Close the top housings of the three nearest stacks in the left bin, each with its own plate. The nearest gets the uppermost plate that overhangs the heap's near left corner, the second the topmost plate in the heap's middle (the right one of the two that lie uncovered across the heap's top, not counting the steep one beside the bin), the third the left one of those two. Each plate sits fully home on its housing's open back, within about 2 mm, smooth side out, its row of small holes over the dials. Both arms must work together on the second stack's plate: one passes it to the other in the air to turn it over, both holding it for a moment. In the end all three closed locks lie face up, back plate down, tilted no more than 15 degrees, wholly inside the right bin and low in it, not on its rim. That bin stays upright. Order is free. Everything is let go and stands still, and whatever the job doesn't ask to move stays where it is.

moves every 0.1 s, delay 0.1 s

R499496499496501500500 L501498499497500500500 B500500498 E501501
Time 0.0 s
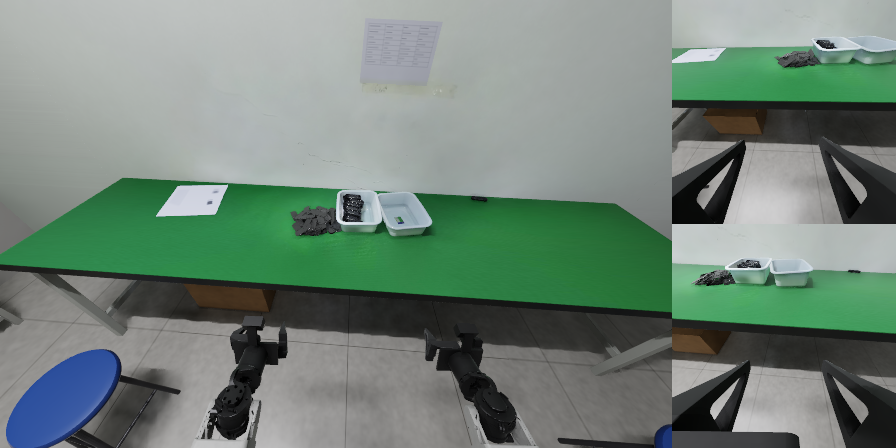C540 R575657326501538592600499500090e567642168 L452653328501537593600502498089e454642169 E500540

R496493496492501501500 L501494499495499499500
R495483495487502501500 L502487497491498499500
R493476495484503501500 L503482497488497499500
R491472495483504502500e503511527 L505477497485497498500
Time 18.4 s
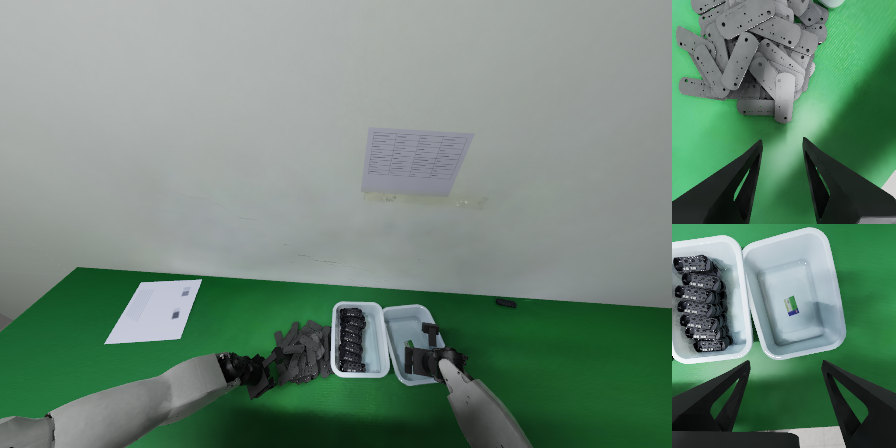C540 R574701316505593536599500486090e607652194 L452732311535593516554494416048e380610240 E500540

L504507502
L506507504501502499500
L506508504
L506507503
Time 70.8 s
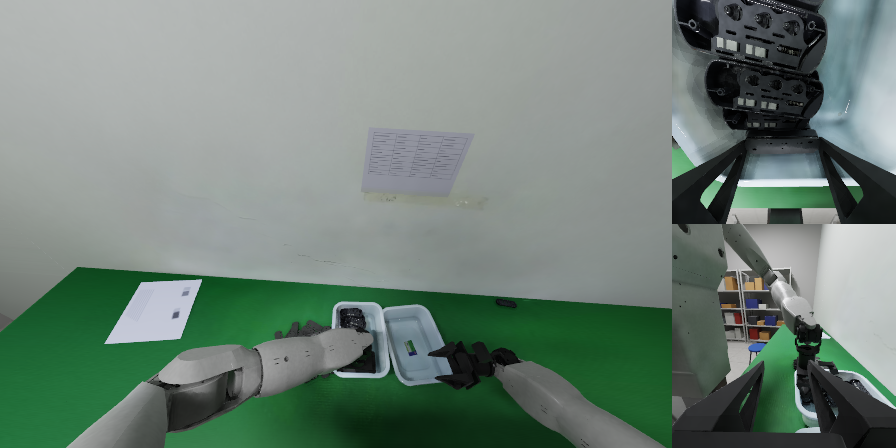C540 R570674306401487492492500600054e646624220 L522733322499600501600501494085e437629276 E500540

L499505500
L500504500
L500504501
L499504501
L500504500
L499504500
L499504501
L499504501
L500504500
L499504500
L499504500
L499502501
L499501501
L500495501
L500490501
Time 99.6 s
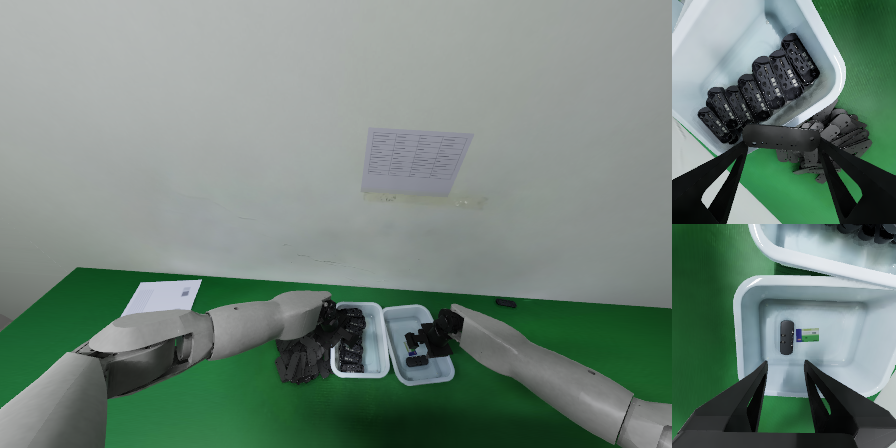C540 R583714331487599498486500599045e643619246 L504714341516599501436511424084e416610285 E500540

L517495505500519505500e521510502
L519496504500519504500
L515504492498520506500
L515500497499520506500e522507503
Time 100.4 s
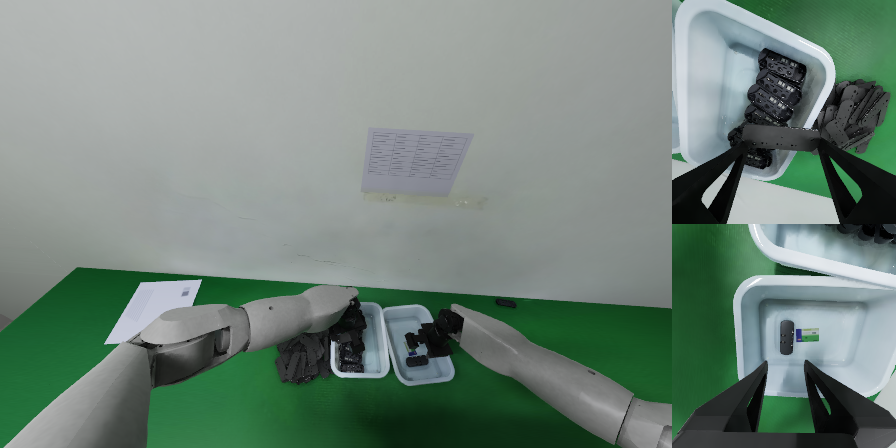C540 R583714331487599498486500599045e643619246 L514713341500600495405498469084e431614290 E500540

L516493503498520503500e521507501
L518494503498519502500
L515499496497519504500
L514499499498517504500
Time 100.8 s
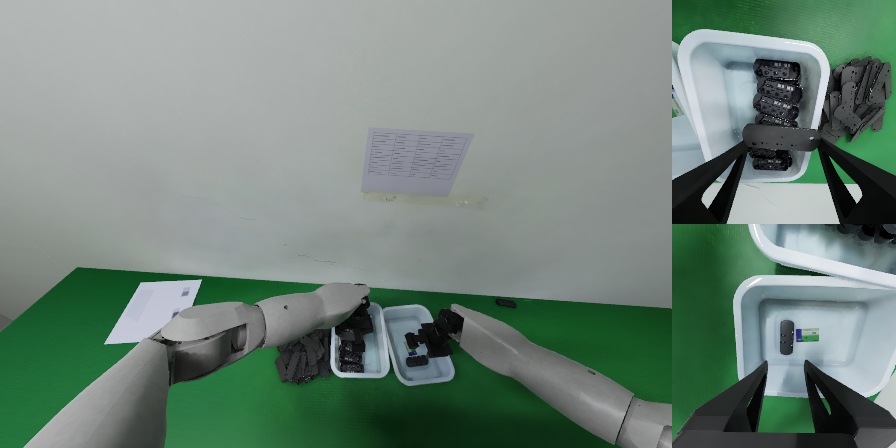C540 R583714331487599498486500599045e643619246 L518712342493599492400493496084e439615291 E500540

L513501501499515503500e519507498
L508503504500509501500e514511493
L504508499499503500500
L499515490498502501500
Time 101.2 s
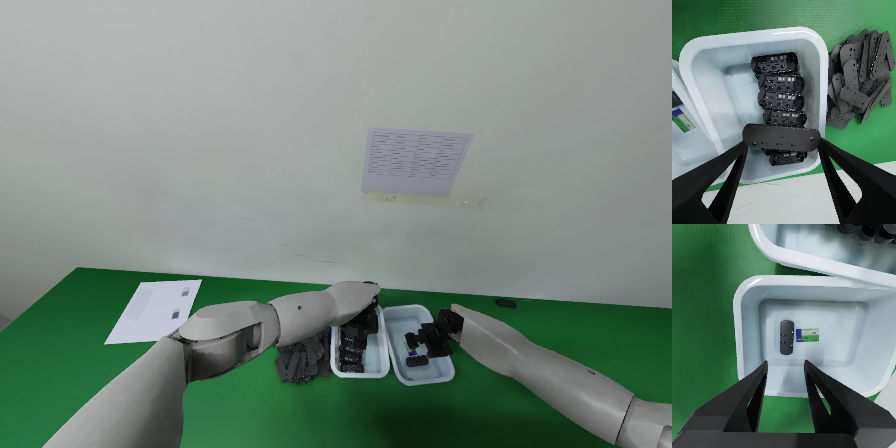C540 R583714331487599498486500599045e643619246 L523711345489599494401490513084e445616292 E500540

L499513493
L500506498
L503504498
L502506498
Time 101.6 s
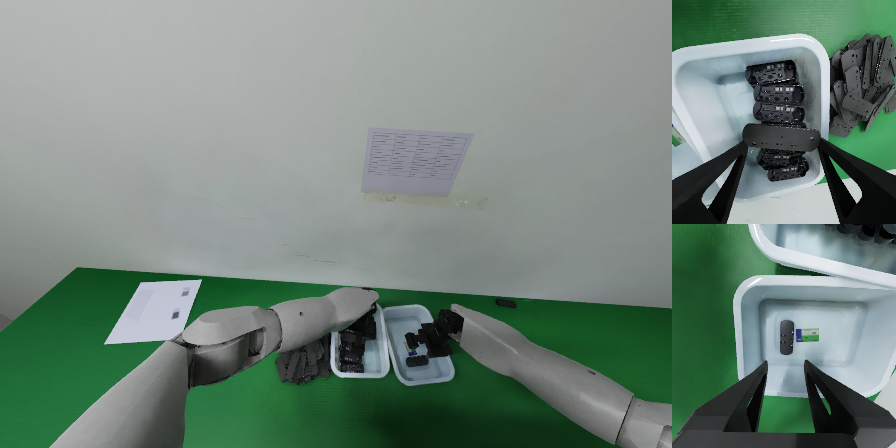C540 R583714331487599498486500599045e643619246 L521716342488599492402489515084e446618291 E500540

L501506499
L501504498e503505495
L501502496e502505495
L502501495
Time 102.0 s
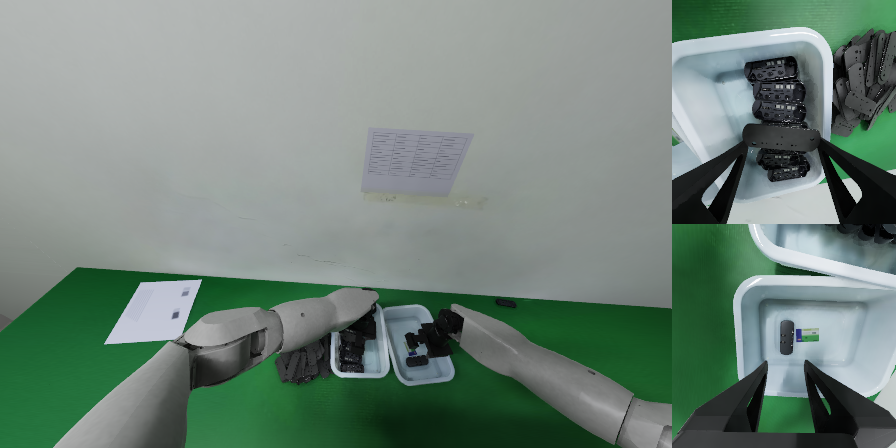C540 R583714331487599498486500599045e643619246 L521717343488599493402489515084e447619290 E500540

L501501497
L501500498
L501500498
L501499498
hold
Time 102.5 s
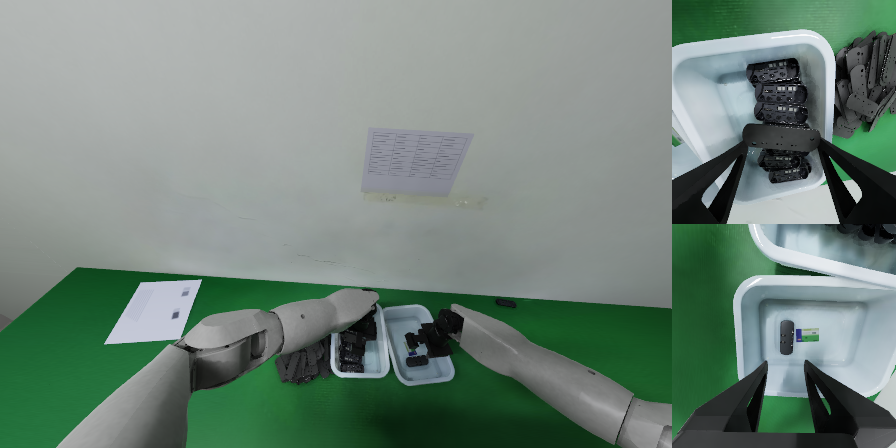C540 R583714331487599498486500599045e643619246 L522717342488599493402489515084e447619289 E500540

hold
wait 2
L500501499499501500500
L500504499
L500508497498500501500
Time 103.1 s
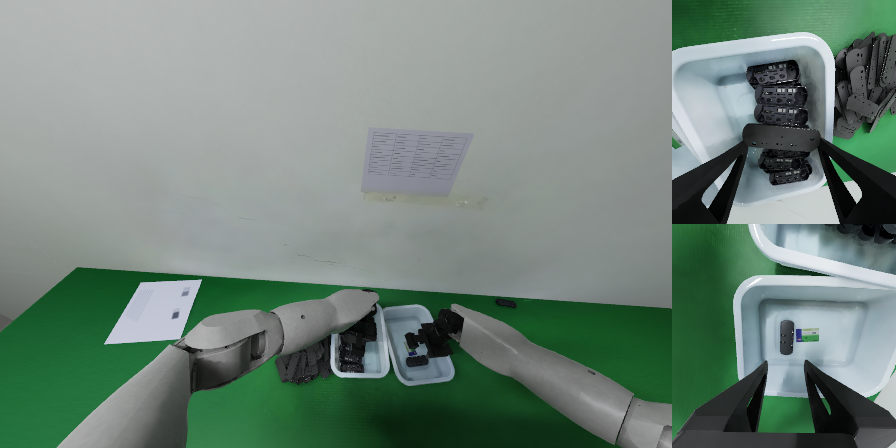C540 R583714331487599498486500599045e643619246 L522718342488599492402489515084e447620289 E500540

L499511496
L500509496
L500508496
L499507499499500501500
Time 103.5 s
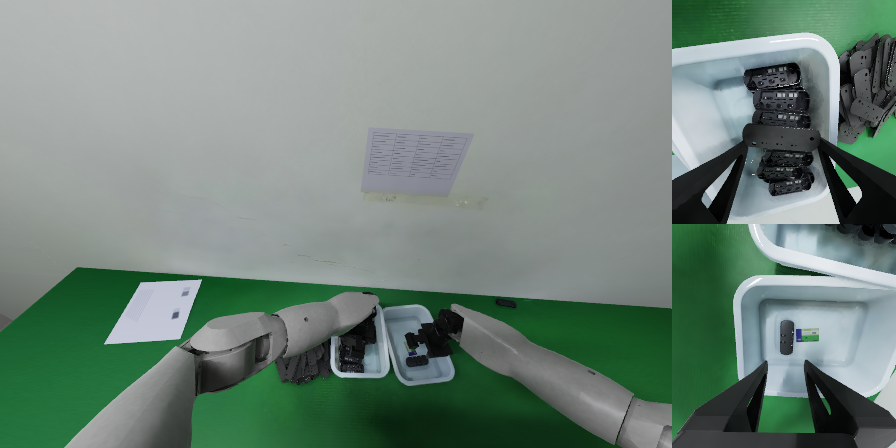C540 R583714331487599498486500599045e643619246 L521721341487599490402489515084e449621289 E500540

L499507499
L500505499
L501504499
L500504499
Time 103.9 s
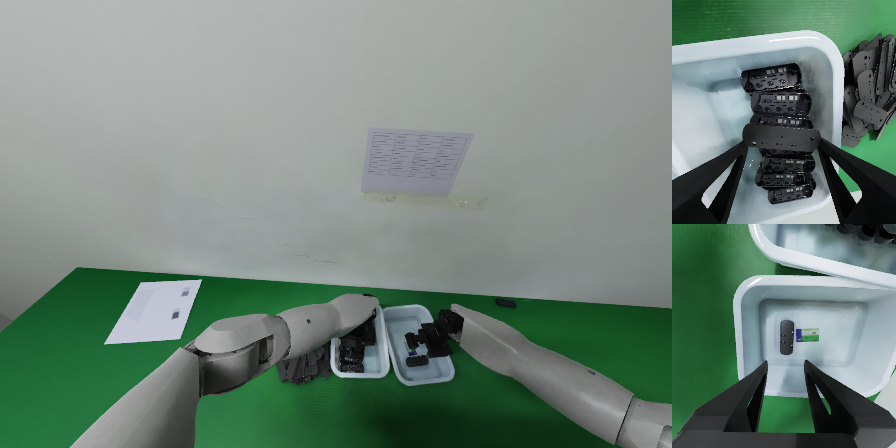C540 R583714331487599498486500599045e643619246 L521724340486598490402488516084e451622288 E500540

L499503500
hold
hold
hold
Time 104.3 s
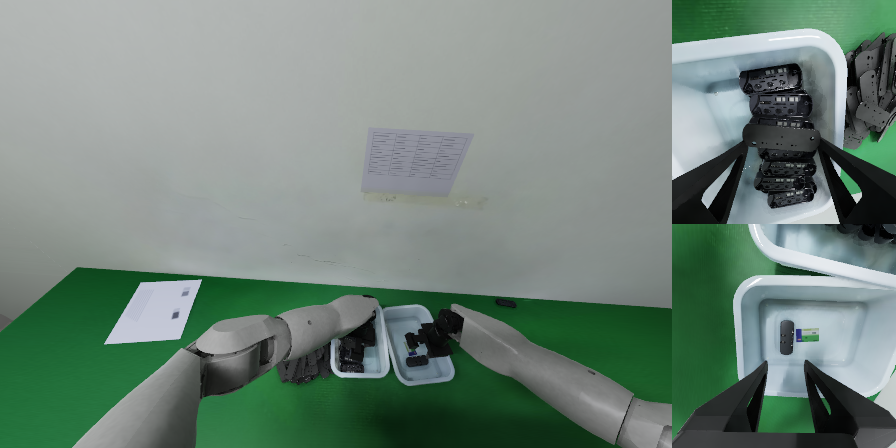C540 R583714331487599498486500599045e643619246 L521725340486598490402488516084e451622288 E500540

hold
L500500500
L500501500
L500503500
L500504499
L500505499
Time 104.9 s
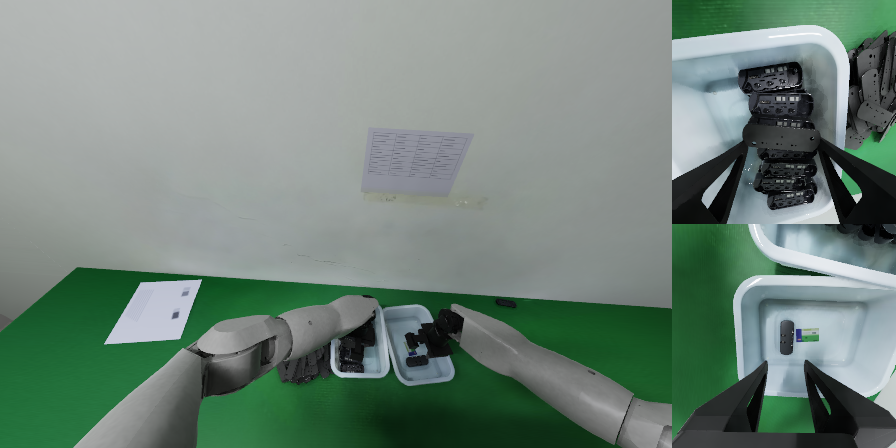C540 R583714331487599498486500599045e643619246 L521726340486598490402488516084e452622288 E500540

L500505499
L500503500
L500502500
hold
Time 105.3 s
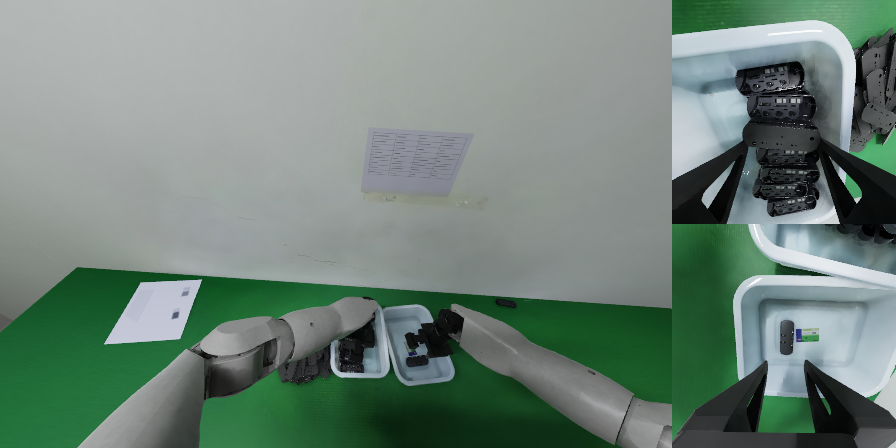C540 R583714331487599498486500599045e643619246 L521728340486598490402488516084e453623287 E500540

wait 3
L500501499
L500502499
L499503498499500499500
L499503498
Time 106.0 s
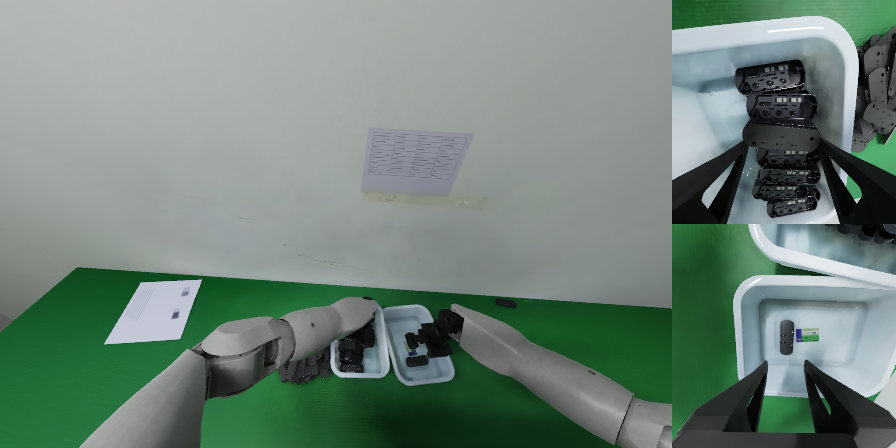C540 R583714331487599498486500599045e643619246 L521729340486599490402488516084e453623287 E500540

hold
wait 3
L499501499
L499502499
L498504499
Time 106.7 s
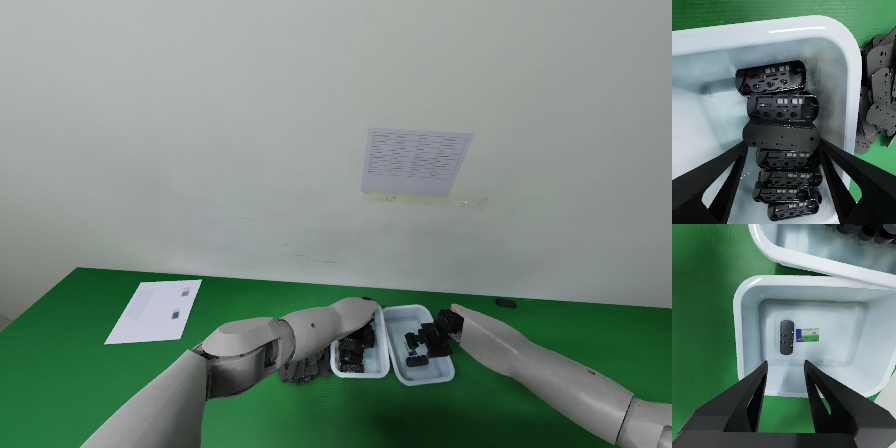C540 R583714331487599498486500599045e643619246 L521729340487599489402489516084e454623287 E500540

L498505499
L498506499
L498507498
L497506498
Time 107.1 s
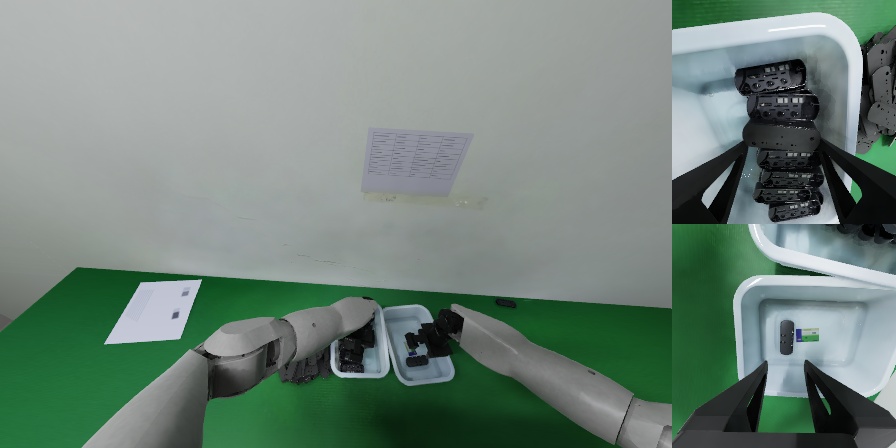C540 R583714331487599498486500599045e643619246 L521729341487598489402489517084e454623287 E500540

L497505497
L498505496e499504494
L499505496e500504494
L498505495
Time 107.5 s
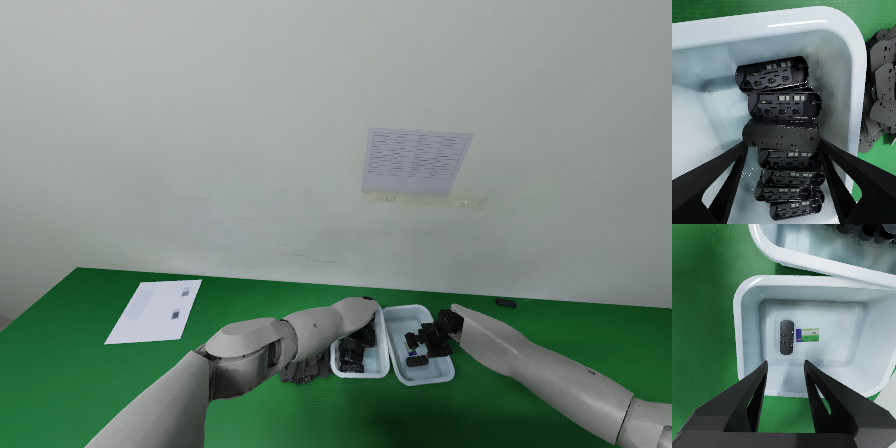C540 R583714331487599498486500599045e643619246 L522730341487599490402489517084e455624287 E500540

L498505495
L498505495
L498504495
L498505495
L498505495
L498505495
L498505495
L498505495
R500499500500500500510 L498503495
R500499500500500500510 L498501495
R501499500500500500506 L498496495
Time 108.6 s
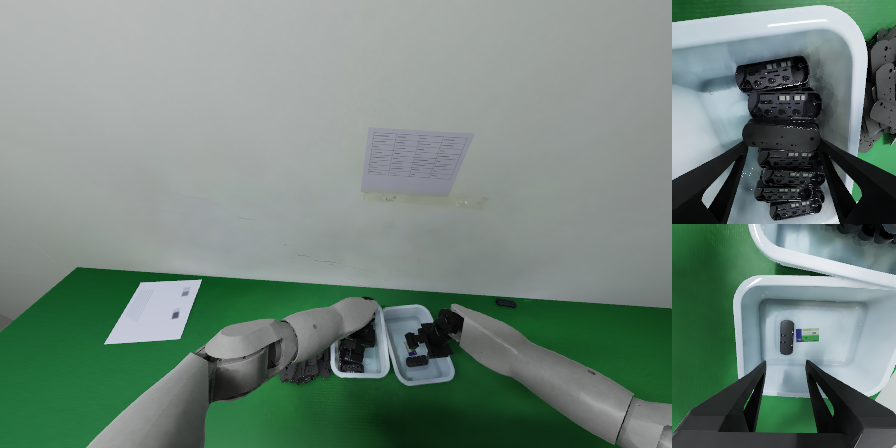C540 R583714331487599498486500599052e643619246 L522730341487599490402489517083e455624286 E500540

L497491496
L497482496
L498474502
R497496498499501503500 L500469503500498496500
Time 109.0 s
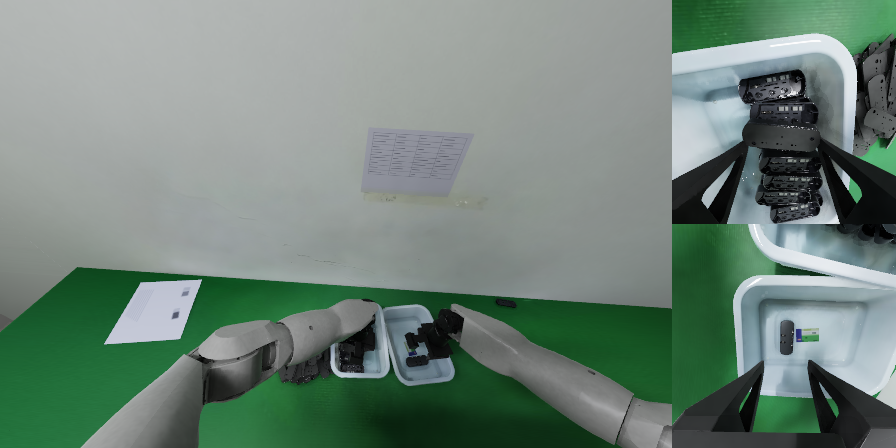C540 R583714331487599498486500599054e643619246 L521728337487598488402489517083e451624286 E500540

R494493496499501506500 L499467502500497493500
R488487493498502512500 L496468499499495488500
R485485487497502516500 L492472496499494486500
R483483483496503518500 L491476492498494483500
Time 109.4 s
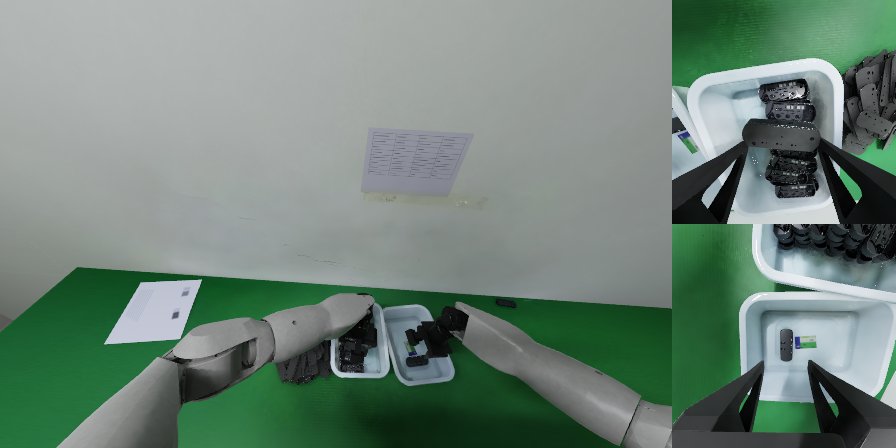C540 R579710330475597497488500599054e645618244 L523717335500599486401501513083e441622285 E500540

R483483482496503519500 L491477489497494483500e454488492
R481483482496503519500 L492479485496494482500e456488490
R481484483496503519500 L492477488497494483500
R481484483496503519500 L493474493498493482500
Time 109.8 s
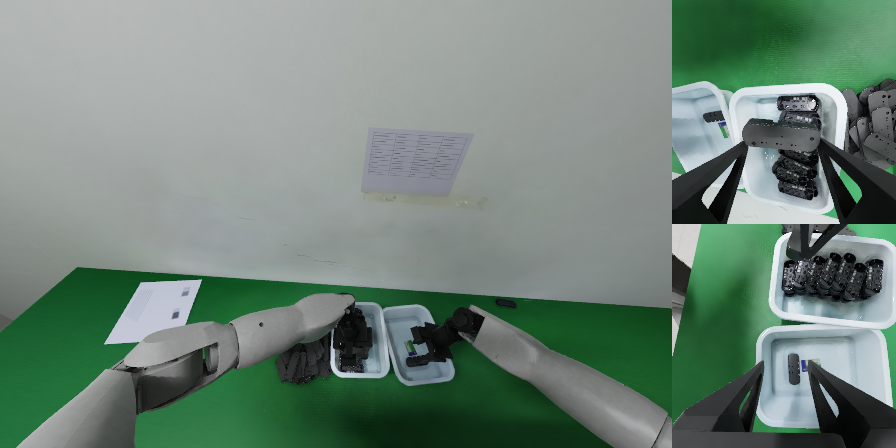C540 R571703324449586494493503600054e647618238 L522710329526595481404527505083e425620281 E500540

R481483483496503519500 L494474491498493482500
R481483483496503519500 L494476488497493483500
R481483483496503519500 L493480483496494483500
R480483483496503519500 L495479484496494482500e469492482
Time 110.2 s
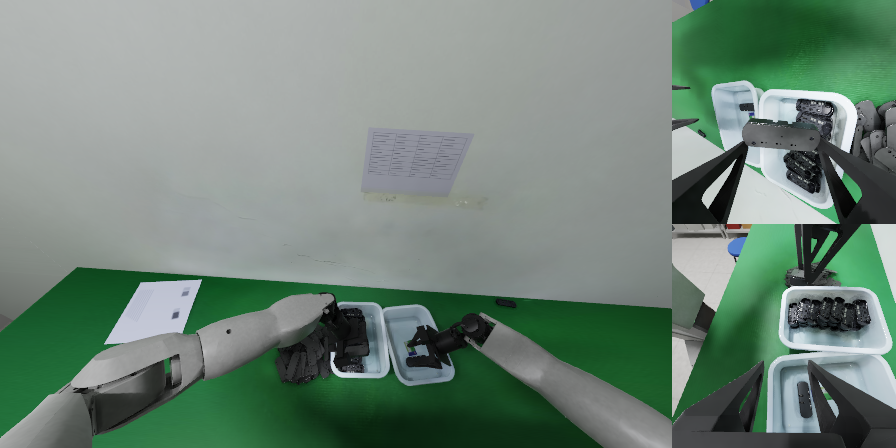C540 R563695319427568492496507600054e648619233 L521700326551584482414551495083e412618274 E500540

R480483483496503519500 L494477486497494482500e471490482
R479482483496503519500 L493477488497494483500
R479482483496503520500e491512481 L494474492498493483500
R477482482496502520500e488514481 L494477488497494483500
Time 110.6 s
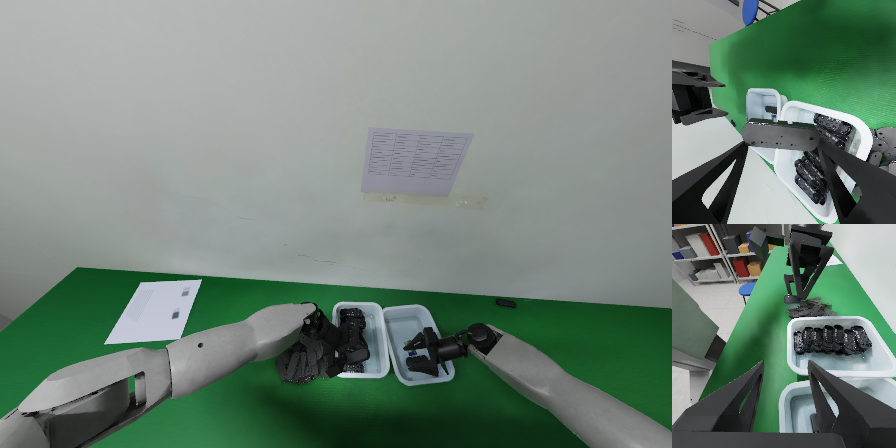C540 R557687314412547494499511599054e648621227 L521692320572567484431571485083e402617266 E500540

R476483482496503520500 L495479483496495483500
R477483482496503520500 L495479483496495482500
R478483482496503520500 L495477486497494482500
R477482483496503520500 L495477486497494483500e484493484
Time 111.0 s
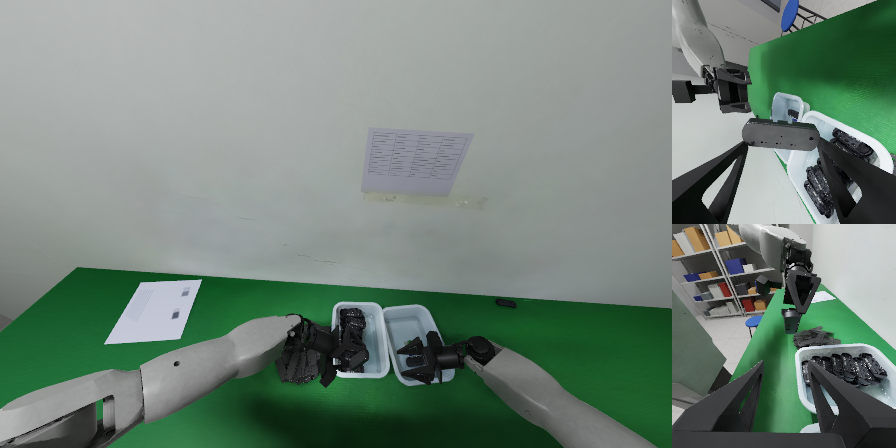C540 R548680309402520496499516599054e644626220 L520684314588545488453585476083e395617257 E500540

R478481486496503520500 L495478485497495483500e485493486
R478482486496502518500 L495478486497495483500
R477484487497502517500 L496473492498494482500
R480489492498502511500 L497480489498496486500
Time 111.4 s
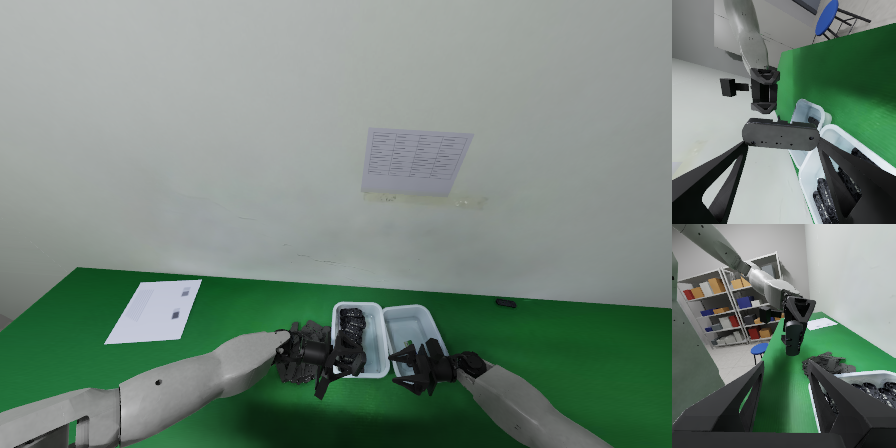C540 R540672303400494499498521598054e639631215 L519675309598521494479593470083e391617250 E500540

R484493496499501505500 L498489488498498491500
R488496498 L499490493499498494500
R491496499 L499488497500498494500e496493502
R491496499500501501500e493504496 L499488500500498495500e496492505
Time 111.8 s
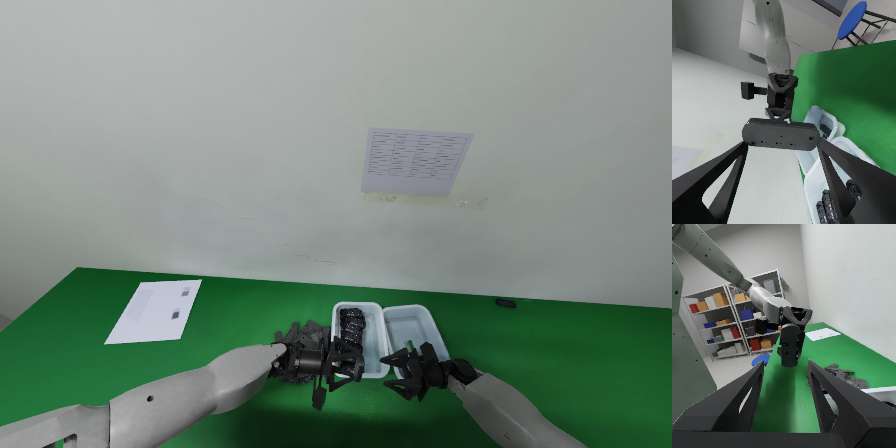C540 R534670301401486500497522598054e635634213 L519672305600507498493594466083e389618246 E500540

R492496500e492504497 L498491500500499497500
R490496500 L498486505501498496500
R491498499 L499487504501498495500
R494498499 L499492502
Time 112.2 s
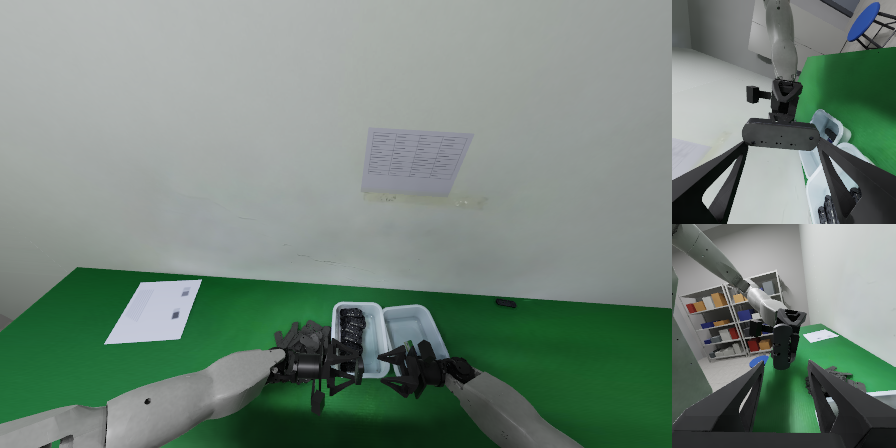C540 R532669303401486502499521598054e633635212 L518669303600501500499594465083e388617246 E500540

R497499499 L500496502e499495504
R498499500 L500496502e499495505
L500496503
L498492508
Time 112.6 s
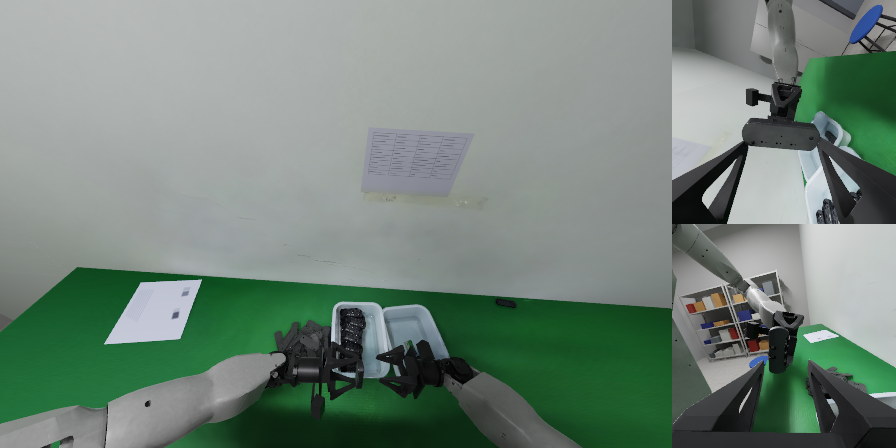C540 R531668302401485502499521598054e633636212 L519670302600500499500593464083e388616246 E500540

L499495503
L500498499
L501500498
hold
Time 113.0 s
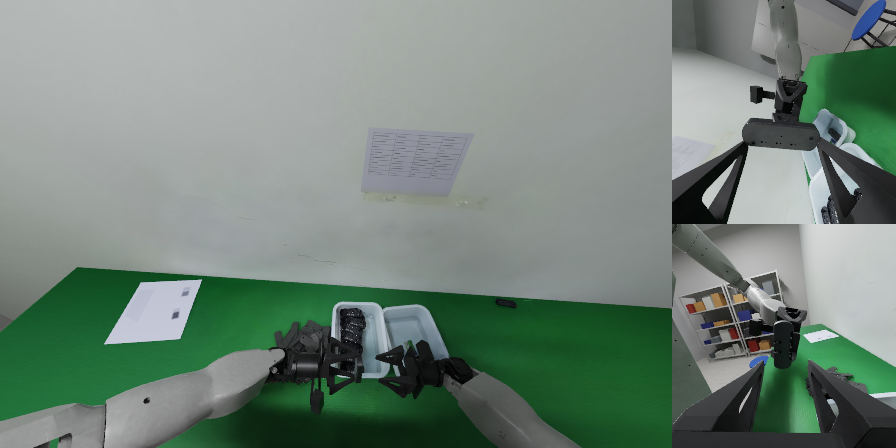C540 R531668302401485502498521598054e632636212 L518669303600500500500594465083e388616246 E500540

L501498500
L500498500
L501498501
L500498500
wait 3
R497499499
R495499499499499500500
R489498497499498501500
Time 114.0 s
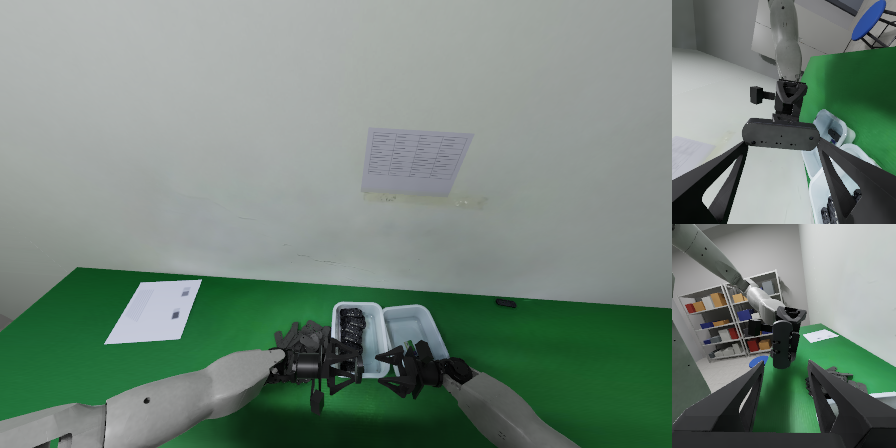C540 R531669302401486502499521598054e632636212 L518668303600500500500594465083e388616246 E500540

R485497497499497501500
R483496499
R485495500
R489495500
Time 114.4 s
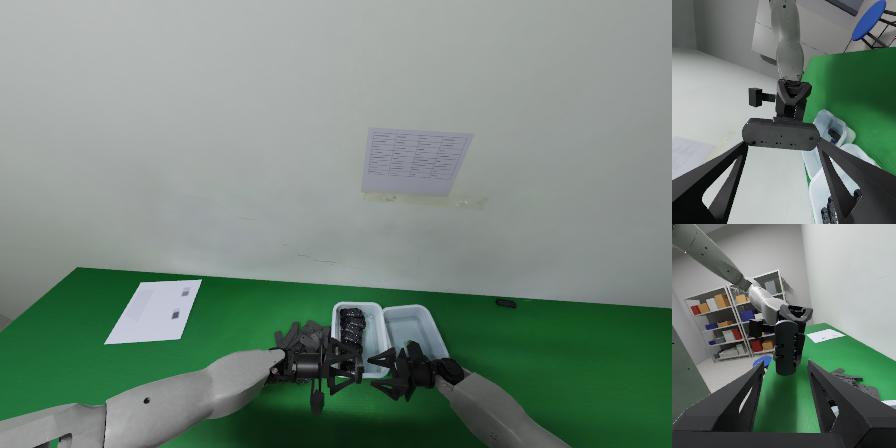C540 R525669301401485499496523597054e630638213 L518668303600500500500594465083e388616246 E500540

R490496500
R492497500
R492496501
R494496501
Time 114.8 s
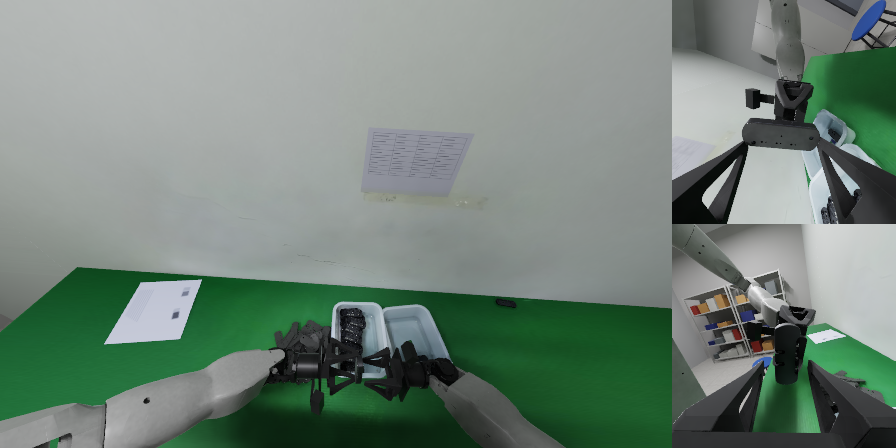C540 R521669301401485499496523597054e628639214 L518668303600500500500594465083e388616246 E500540

R494496501
R494496500
R495496500
R496497500
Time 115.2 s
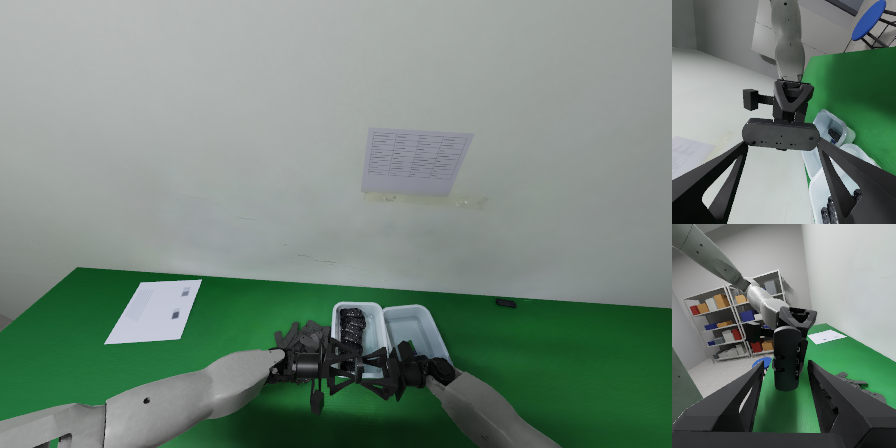C540 R519668300401485499496523597054e627639214 L518668303600500500500594465083e388616246 E500540

R498497501
R499497501
R500498501
R500498501
R500498501
R500498501
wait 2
R500499500499499500494
R500499500500499500494
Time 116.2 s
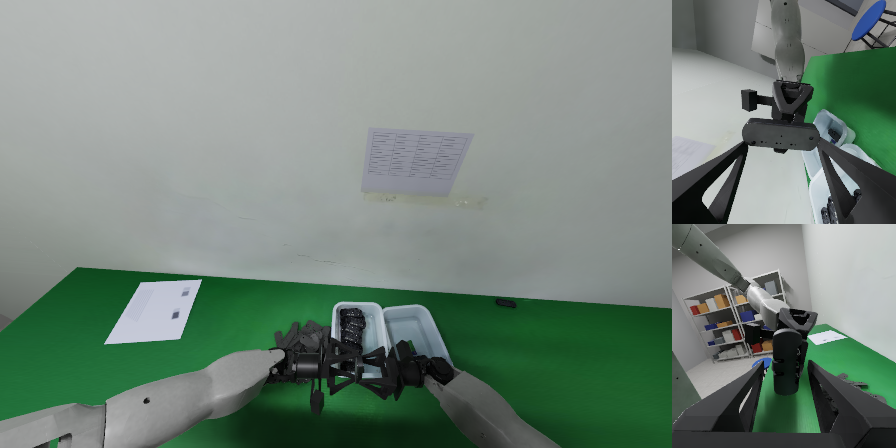C540 R518668301401485499496523597054e627640214 L518668303600500500500594465083e388616246 E500540

R500498500500500500488
R500498500500500500488
R501499499499500500488
R501499500500500500488
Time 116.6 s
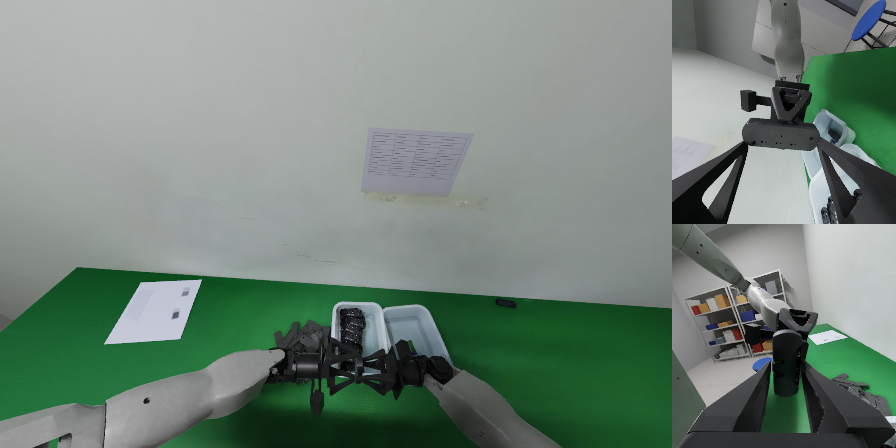C540 R518667301401485498495523597036e626640215 L518668303600500500500594465083e388616246 E500540

R500500500500500500488
R500499500500500500488
R500498499500500500494
R500499499500500500494
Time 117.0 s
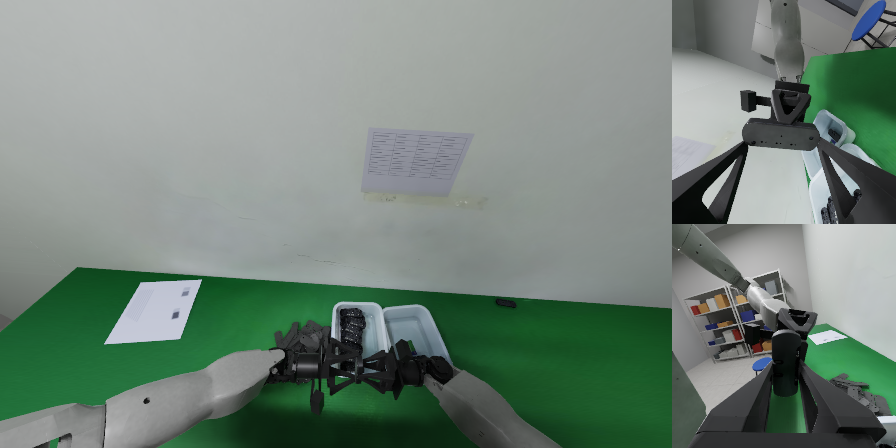C540 R518667301401485499495523597030e626640215 L518668303600500500500594465083e388616246 E500540

R500499500500500500494
R500499500500500500504 L500499500500500500514
L500499500500500500507
L500499500500500500506
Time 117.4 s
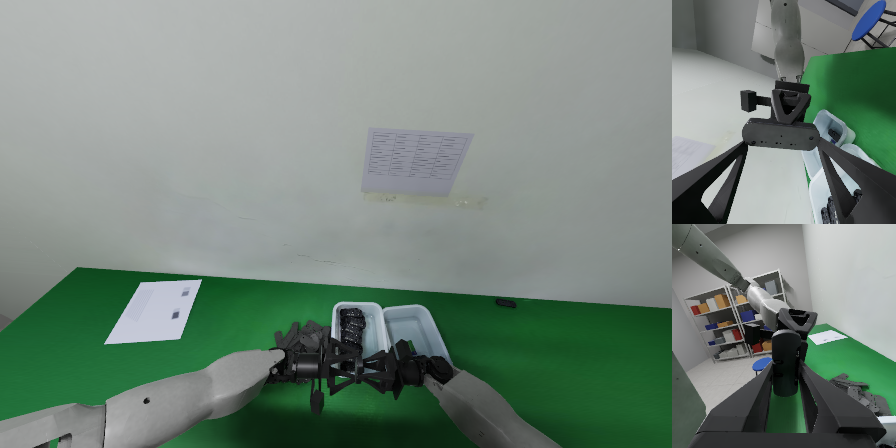C540 R518667301401485499495523597030e626640215 L518668303600500500500594465086e388616246 E500540

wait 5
L498499500
L495499500
R505500501 L490500500
R509500501 L485500500
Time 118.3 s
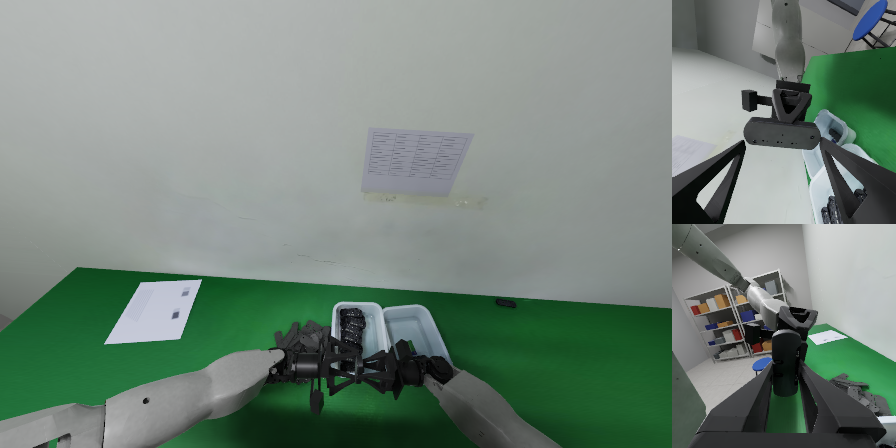C540 R518667301401485499495523597031e627640215 L517668304600499501501594465089e387615246 E500540

R516505503501499496500 L480500500499501501500e490486501
R523510507501499492500 L477500500498501501500e489484501
R528515513503498486500 L477501502495500501500
R530517519504498482500 L478499505493499500500
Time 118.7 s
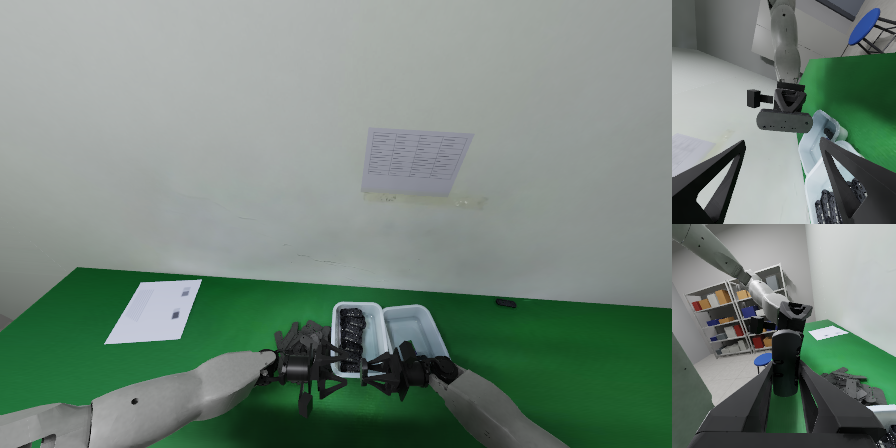C540 R523671301400491496494523597031e630638216 L511669302600500499500593463089e384612246 E500540

R529516523505497481500 L479502501490500500500
R529517524505497480500 L480503499487500501500
R529517524505497480500 L481504499486500501500e492485504
R528517523504498480500 L481503500486500501500e492484506
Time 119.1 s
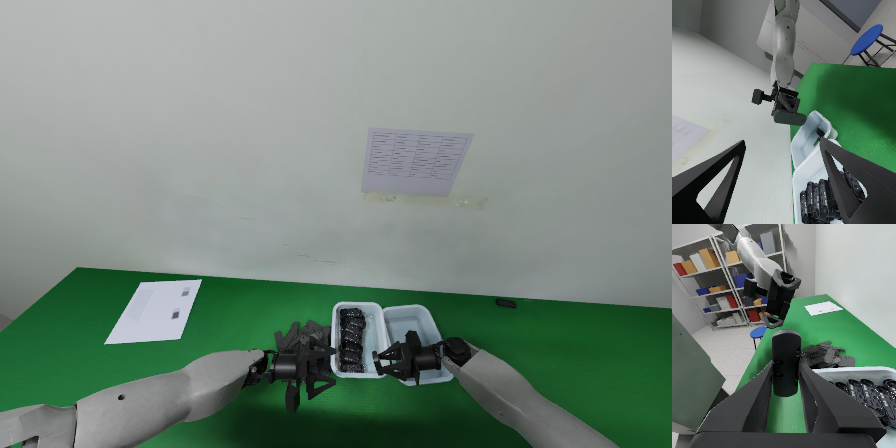C540 R534678309402518492495517598031e636632223 L503670302600499501502586448089e381608245 E500540

R528517523504498480500 L481501503487501501500
R528517523505498480500 L481498506487500500500
R528516524505497481500 L481501503486500500500
R528516524505497481500 L482504500486500501500
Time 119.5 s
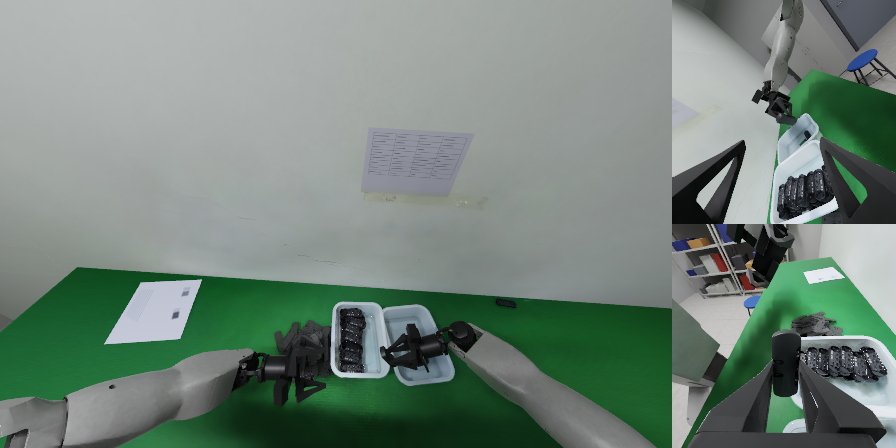C540 R544687316411545490496513599031e640628230 L497671302600499500501573432089e378603247 E500540

R528516524505497480500 L482503501486500501500e489478515
R527515523505497480500e508506516 L482498506486498503500
R518510516503499489500e509517508 L484494510489500499500e484510484
R516514514503499489500 L482497507490501499500e484529464
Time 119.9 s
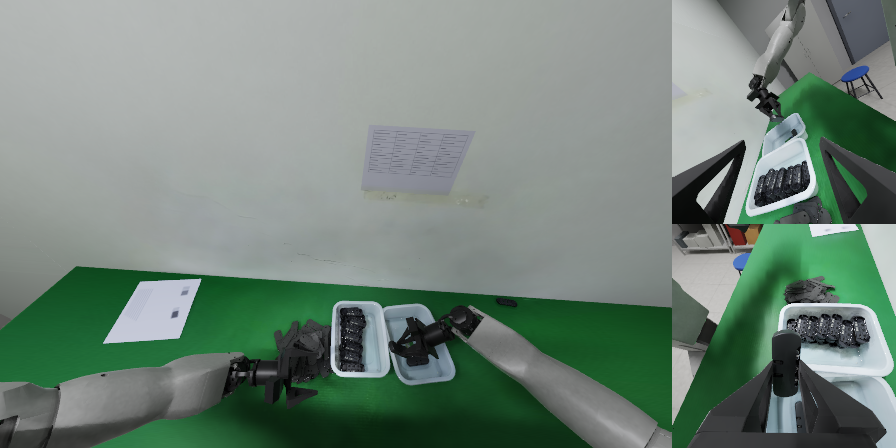C540 R557695323427567490495509599031e645628236 L494675301600502501500560420089e378602250 E500540

R520521515504497485500 L480504499485501498500e490538451
R528526520505496480500 L475511484478502499500e493532450
R527521525505497481500 L472506483475502498500e493517459
R527518525505498481500 L467500491475501498500e493504467
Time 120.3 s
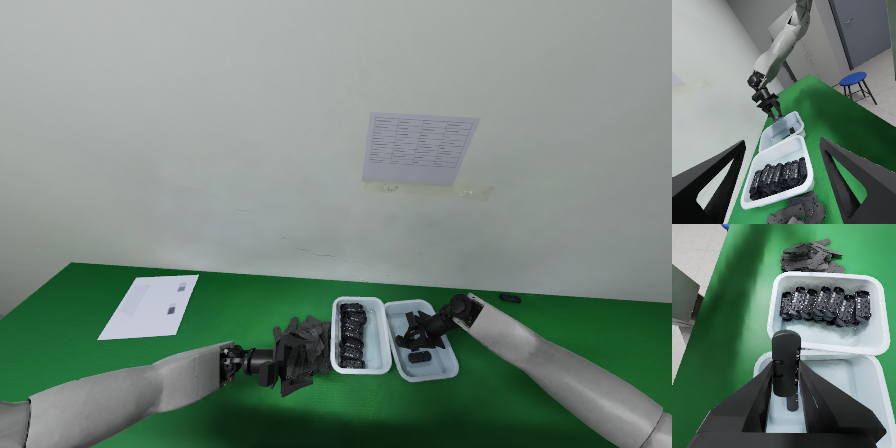C540 R562691329443582490492506599031e644620242 L488664304600501500500552415089e372597244 E500540

R527516526505498481500 L466502492475500499500e493497476
R526516524505497481500 L470507493477500500500e495495483
R523516524505497482500 L475510494482500501500
R512510515503498489500 L487509496491500501500
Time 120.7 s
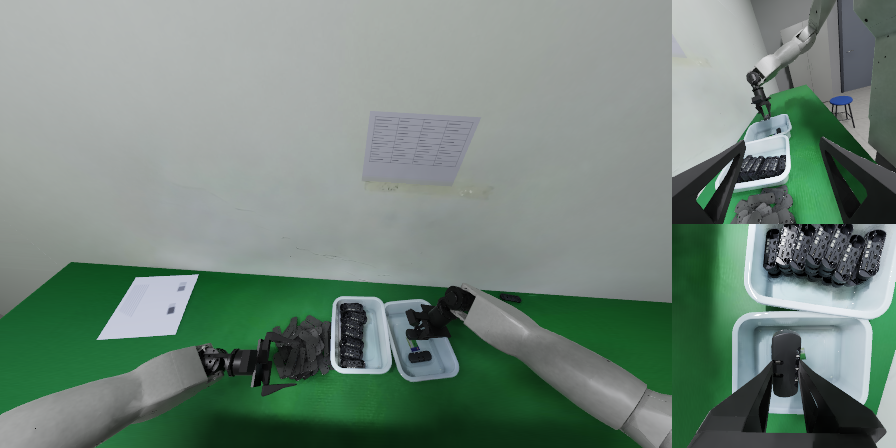C540 R574697338468595495489501599031e643617249 L477663303600499500500525403089e369597236 E500540

R509510512502499492500 L490506499492500500500
R510513510502499492500 L490505499491500500500
R512513513503499491500 L489505500491499501500e501502491
R505513508501500495500 L490505500493500501500e502503490
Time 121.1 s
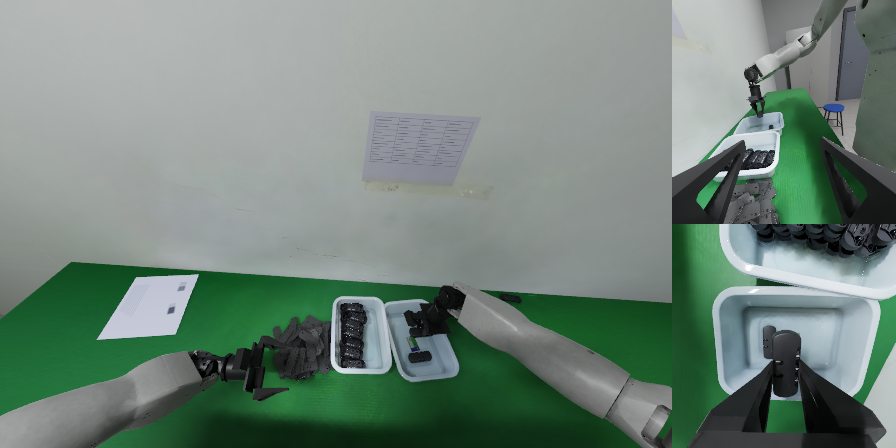C540 R580702342482598497487500599031e640618253 L474665302600499500500512401089e369596235 E500540

R502512505501500498500 L491504500494499500500
R501511503 L494510492494501501500
R501510502501500499500 L495507494495501501500
R501509502500500498500e492503501 L495504500496500500500
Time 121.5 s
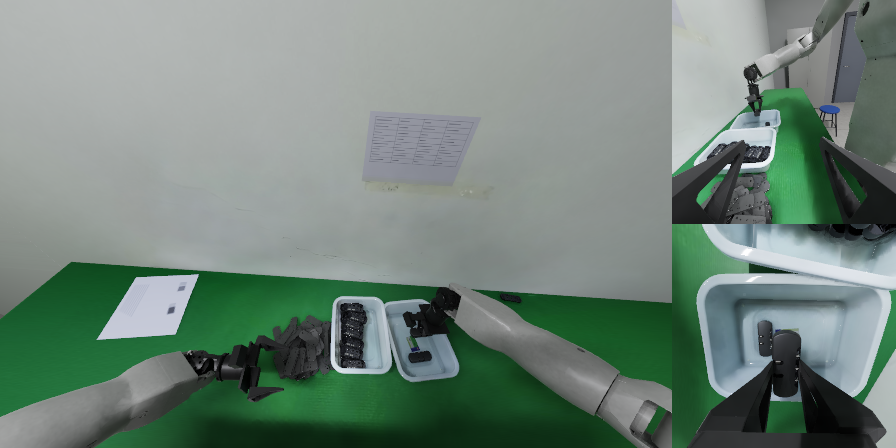C540 R581706344485599498487500599031e639619254 L471665302600499500500505400089e368596233 E500540

R499510502e491503500 L495503501497500500500e503504493
R497510501 L495504500497500501500e503505492
R498508500 L497505497496499500500
R499506500 L499508492497500500500
